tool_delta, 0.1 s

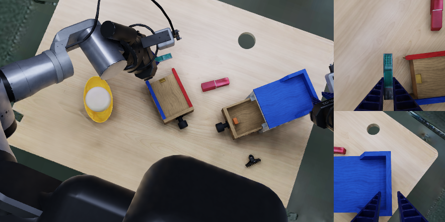R 367 1059 209, -21 81 55, 93 0 36, 27. L -29 1157 329, 45 88 17, 33 2 -94, 16. Camera 1226, 0 99 16, 100 0 0

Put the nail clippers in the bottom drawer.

R500500500500500500501 L513525493498501507485
